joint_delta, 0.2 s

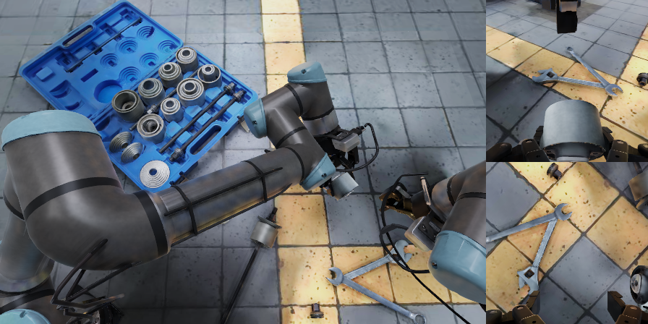R joints 83 -76 89 -103 -90 9, 597 -245 223, 0 1 -100, 27 96 1, 79. L joints 61 -47 70 -116 -135 -95, 643 -113 147, -30 -64 -71, -90 43 0, 64. Camera 322 -9 849, 33 20 -93, 51 -86 0

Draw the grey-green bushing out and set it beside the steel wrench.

R388431566506499389501 L458568456461500474460
